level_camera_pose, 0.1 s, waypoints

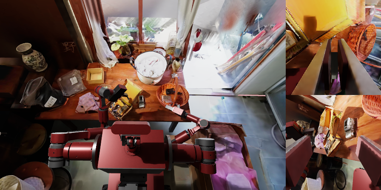R 217 1118 543, -75 33 57, 49 86 14, 55. L -131 1142 672, 59 75 29, 67 -66 34, 8. Camera 1350, 1 86 51, 100 -1 0
R554779386425533557549586514055 L467785418559575529567434534008

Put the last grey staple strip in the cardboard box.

R565783385436541565564575516066 L460791420541588524578453541000
